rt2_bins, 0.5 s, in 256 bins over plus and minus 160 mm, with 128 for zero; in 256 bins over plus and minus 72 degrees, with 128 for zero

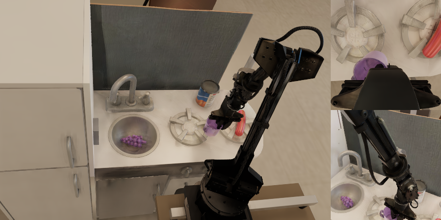R 255 -104 91, 2 6 -100, -8 -100 -6, 6. Camera -200 249 763, 59 -22 -78, -13 -98 17

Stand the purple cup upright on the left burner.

0 158 160 118 128 127 126 255
